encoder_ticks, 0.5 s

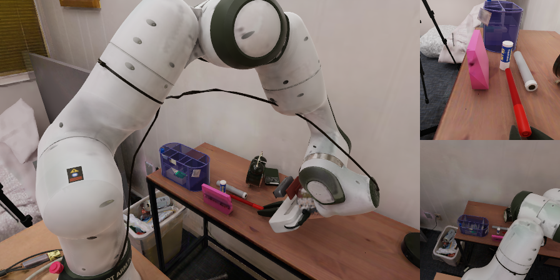R joints -22 38 -12 -116 53 109 -118, 449 -135 25, 0 79 -61, 100 0 0, 12. Camera -136 -374 616, 69 54 -48, 62 -79 0
1792,2480,1906,733,2650,3288,702,12

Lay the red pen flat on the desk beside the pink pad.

1789,2489,1910,738,2653,3290,699,0
